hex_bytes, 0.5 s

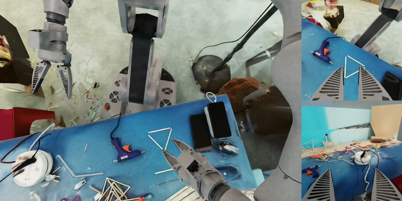R -361 585 151, -16 38 -91, -98 2 18, 119. L 74 650 -44, -41 82 41, 70 -1 71, 44. Base. Camera 765, 0 98 21, 100 0 0

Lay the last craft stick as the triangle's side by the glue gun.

80080080080080080002082D7BA7CF8157F88329F0800800800
